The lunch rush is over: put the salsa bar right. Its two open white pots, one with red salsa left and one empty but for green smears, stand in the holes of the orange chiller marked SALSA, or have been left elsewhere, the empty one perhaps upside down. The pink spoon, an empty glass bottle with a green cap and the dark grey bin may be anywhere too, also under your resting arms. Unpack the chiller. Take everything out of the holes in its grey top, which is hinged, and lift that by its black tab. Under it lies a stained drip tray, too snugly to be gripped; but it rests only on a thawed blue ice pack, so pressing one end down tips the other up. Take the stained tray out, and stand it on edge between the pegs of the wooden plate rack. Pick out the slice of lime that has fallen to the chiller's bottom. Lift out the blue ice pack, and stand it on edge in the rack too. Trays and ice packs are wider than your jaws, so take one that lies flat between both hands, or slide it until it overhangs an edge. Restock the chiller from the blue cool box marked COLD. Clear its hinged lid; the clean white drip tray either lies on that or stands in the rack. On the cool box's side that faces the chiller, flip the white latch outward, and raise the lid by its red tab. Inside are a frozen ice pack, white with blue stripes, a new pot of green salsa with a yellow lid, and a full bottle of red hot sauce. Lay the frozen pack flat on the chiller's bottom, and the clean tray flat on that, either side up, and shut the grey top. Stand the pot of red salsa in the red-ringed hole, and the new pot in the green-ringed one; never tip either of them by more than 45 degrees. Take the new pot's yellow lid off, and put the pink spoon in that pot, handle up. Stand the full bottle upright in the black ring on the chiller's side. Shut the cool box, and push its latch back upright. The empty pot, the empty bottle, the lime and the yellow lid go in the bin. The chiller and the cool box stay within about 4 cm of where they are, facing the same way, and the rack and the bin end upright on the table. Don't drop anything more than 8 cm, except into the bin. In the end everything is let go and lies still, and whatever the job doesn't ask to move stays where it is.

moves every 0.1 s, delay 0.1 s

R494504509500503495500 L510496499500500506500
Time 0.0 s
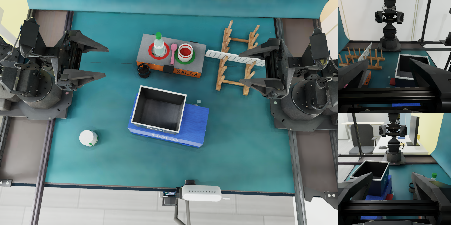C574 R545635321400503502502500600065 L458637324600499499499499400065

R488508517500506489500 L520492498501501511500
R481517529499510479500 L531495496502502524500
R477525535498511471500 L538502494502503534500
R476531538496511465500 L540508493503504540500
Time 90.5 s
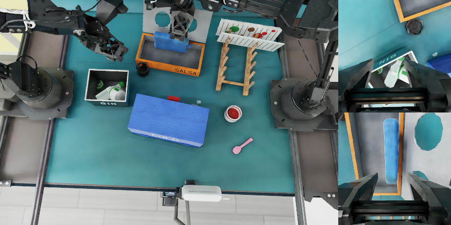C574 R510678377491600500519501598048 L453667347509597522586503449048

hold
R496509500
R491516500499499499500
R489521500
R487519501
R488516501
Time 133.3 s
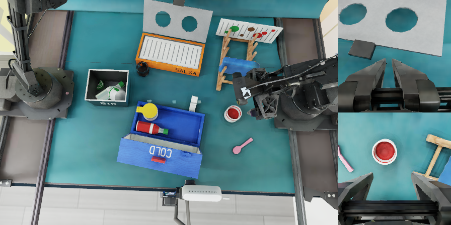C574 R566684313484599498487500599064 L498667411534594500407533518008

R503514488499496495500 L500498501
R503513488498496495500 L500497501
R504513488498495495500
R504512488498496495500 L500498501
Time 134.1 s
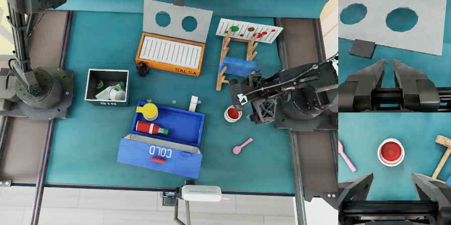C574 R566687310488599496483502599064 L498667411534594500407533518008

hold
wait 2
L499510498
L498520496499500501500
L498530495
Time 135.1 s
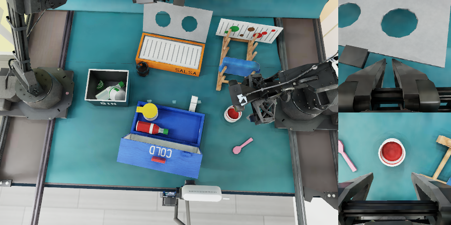C574 R566687310489599496483502599064 L498674411536593502408535518008

L500514496
L498505488495502502500
L498496479491503503500
L495490463485505506500
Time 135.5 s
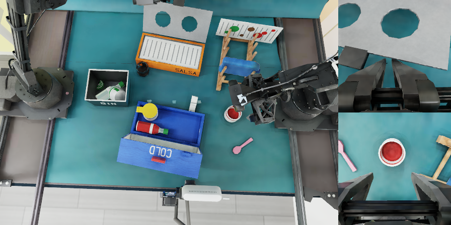C574 R566687310489599496483502599064 L498673410536593499408535518008

L493485450482507508500
R500501500 L492486442483506510500
R501503500501500498500 L493490439485505511500
R496511499 L492501438488504511500
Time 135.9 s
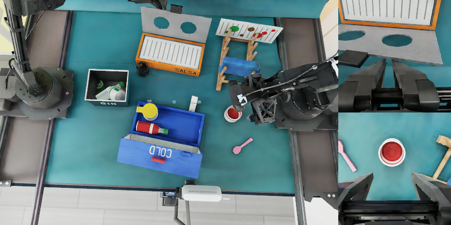C574 R566688310489599496483502599064 L495668394525595480406529518008

R492518497 L489512435489504511500
R488522496 L489523441494502511500
R488525496 L490529446498501510500
R490525498 L492535456502500508500
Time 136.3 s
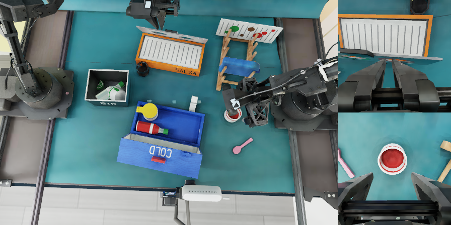C574 R563694309491599496482502598064 L492671378516595474404521518008

R493523499500501501500 L493538465505499507500
R495518499 L493536476505499506500
R495514499499501502500 L492534482504500506500
R497508499 L493532487503500505500
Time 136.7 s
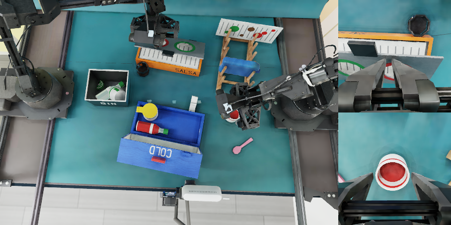C574 R560701309490599496483502598064 L491681367511597480403515518008

R500504500 L494532489503499503500
L495530492503499502500
L495528494502499502500
L495519497
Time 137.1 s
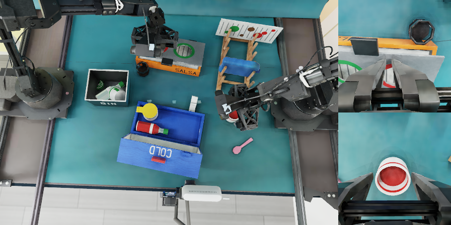C574 R560703308489599496483502598064 L491688364512598485403515518008

L497512497500500502500
L494499494
L491488491499501503500
R497497500500501501474 L481475485499501503540
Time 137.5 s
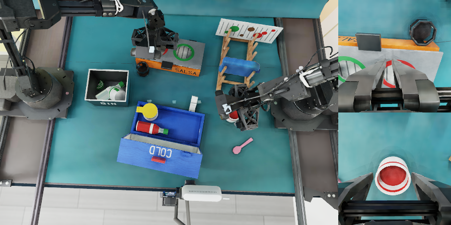C574 R560703308489599496483502598064 L491687364512598486403515518008

R496496500500501502474 L474468479499500503540
R495487500500501502484 L468473475499500504540
R494478500500501503485 L467480474499500504523
R487468504499503503485 L472488475499496504511
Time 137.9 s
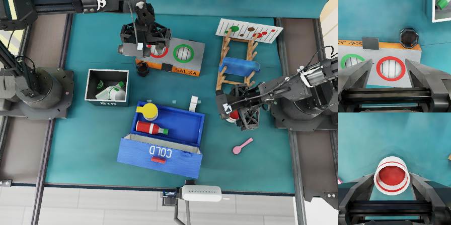C574 R561702309489599496483502599054 L484674358513598486403515518057

R481462508499505503490 L476492476499492504500
R468459522500508503490 L482496474498485505500
R458458532500510503490 L485499471498479506500
R446464542500512503490 L491502468498470506500
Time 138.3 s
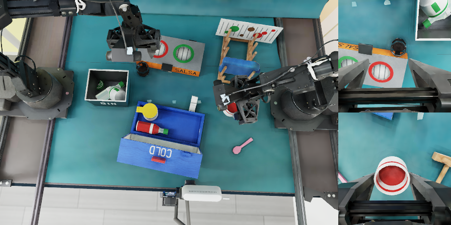C574 R553689315487599497490502599054 L476666349514598487401514500063

R441472547500512503490 L496504467498464506500
R437480549500512503490 L502507468498457506500
R435485550500513504490 L504509468498453506500
R434489551501513504490 L505511472499455506500
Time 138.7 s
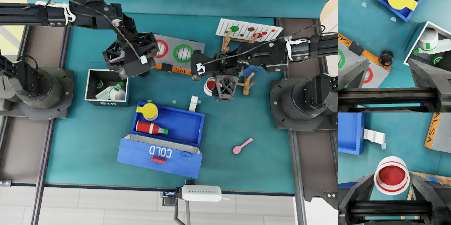C574 R534683332486599499505502600054 L474664336516598492416509447063

R433491552501512505490 L506511474499458506500
R433492552501512505490 L507510476500459505500
R432491553501512506490 L509510477500460505500
R434489553501513506490 L510511479500464505500
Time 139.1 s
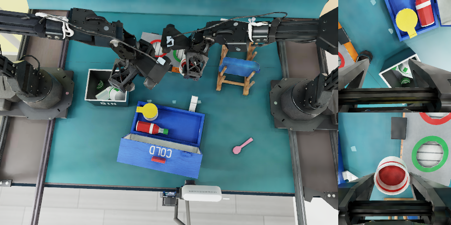C574 R513684350483599502519501598054 L475664325514599498456504410063

R436488552501513506490 L509511482500468505500
R445486547501512505490 L506511489501477504500
R452485541501511504490 L504511493501485504500
R467488530500508502490 L503511498501493503500
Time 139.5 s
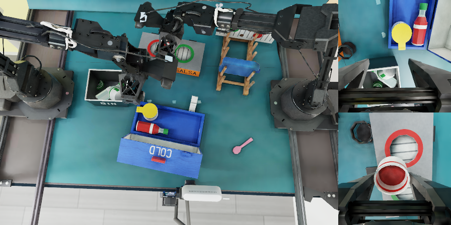C574 R497685364482598504531502595054 L476664318512599500486502401063

R478491520500505501490 L502511500501498503500
R488494512500503501490 L502511501501500503500
R493496507501502501490 L501510501501500503500
R495492504 L502510501501500503500
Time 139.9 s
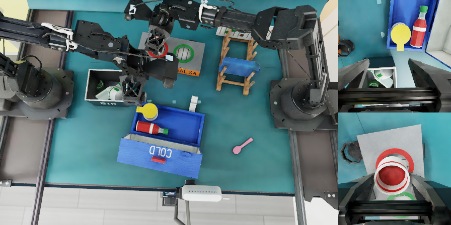C574 R491688370485599503535502593054 L477664318512599501490502401063

R495487504501502503490 L501511501501500503500
R494483504501501504490 L501508500
R495482504502501504490 L500505500
R495483504502501504490 L500503500
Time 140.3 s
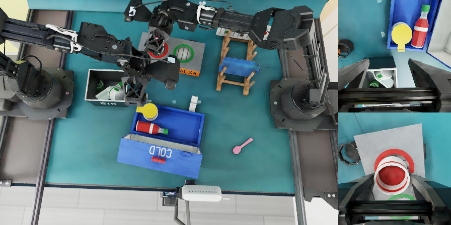C574 R491689370486599503536502593054 L477666318509600502490503401063

R495482504501501504490
R496483503501501504490
R497486502501500503490
R498488502
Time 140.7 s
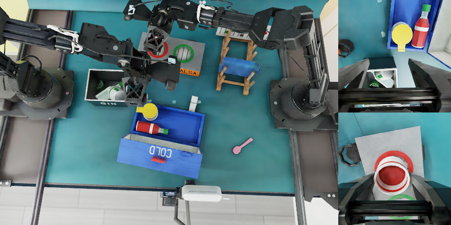C574 R490688371485599504536502593054 L477666318509600502490503401063

R499490502
R499493501
R500496500
hold
